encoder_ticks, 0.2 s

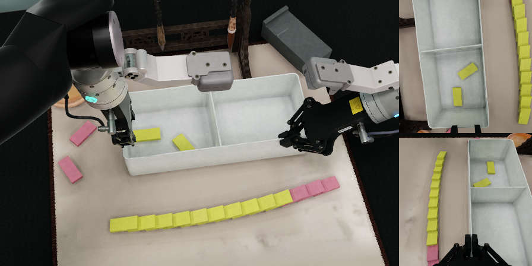R joints 68 40 -93 -54 47 -10 62, 490 -141 69, 0 76 -64, 100 0 0, 2. L joints -90 19 107 -66 -24 41 -58, 524 94 108, 11 -9 -99, -99 3 -11, 28. Camera 161 35 804, 44 -6 -90, -13 -99 0
2824,2501,995,1437,2579,1929,2758,2,1029,2262,3267,1293,1781,2511,1383,28

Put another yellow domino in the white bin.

2824,2501,995,1437,2579,1929,2758,0,1023,2353,3259,1181,1768,2512,1394,28
